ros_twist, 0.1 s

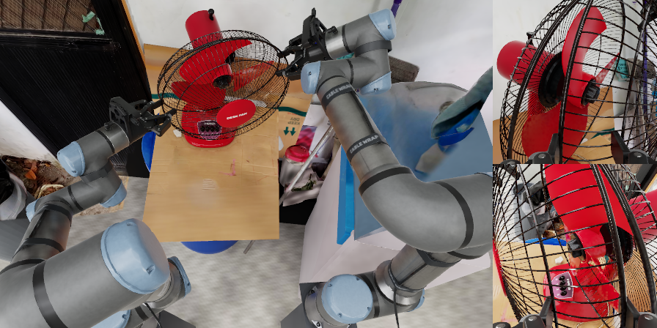R 634 -179 484, 33 74 -59, 93 -17 31, 63. L 534 173 417, 75 -63 -19, -66 -74 -14, 51. Camera -107 -34 1046, 55 -3 -83, -5 -100 0

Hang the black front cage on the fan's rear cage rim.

right_twist: {linear: {x: 0.007, y: 0.002, z: -0.002}, angular: {x: 0.00, y: 0.00, z: 0.00}}
right_gripper: {position: 0.050}
left_twist: {linear: {x: 0.008, y: 0.007, z: 0.000}, angular: {x: 0.00, y: 0.00, z: 0.00}}
left_gripper: {position: 0.041}
